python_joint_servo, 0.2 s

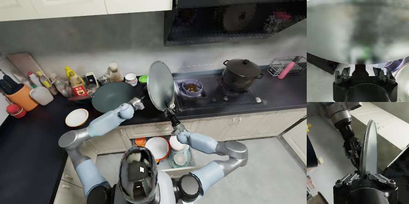R joints -154 -23 99 113 5 9 67, 543 -169 189, 66 40 64, -24 -69 68, 13. L joints 138 55 -125 -99 -35 19 -2, 634 -123 268, 68 -73 3, -32 -34 -89, 65. Camera -104 -55 933, 66 -3 -75, -9 -100 -3
right.servo_j([-2.691, -0.398, 1.735, 1.966, 0.092, 0.160, 1.162])
right.gripper.move(0.013)
left.servo_j([2.406, 0.953, -2.183, -1.729, -0.613, 0.324, -0.037])
left.gripper.move(0.065)

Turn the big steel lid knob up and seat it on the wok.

right.servo_j([-2.691, -0.398, 1.735, 1.967, 0.092, 0.159, 1.163])
right.gripper.move(0.000)
left.servo_j([2.410, 0.957, -2.185, -1.728, -0.616, 0.327, -0.039])
left.gripper.move(0.022)
